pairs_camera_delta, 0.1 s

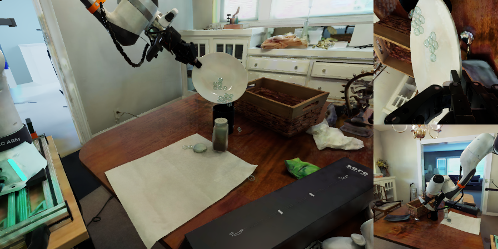R 44 -234 770, 75 58 32, -42 4 91, 8. Camera 382, -6 -89 -46

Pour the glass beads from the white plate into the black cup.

position x=-4 y=-10 z=-20 rotation rx=+9.9 ry=+3.0 rz=+2.7 grip=-8
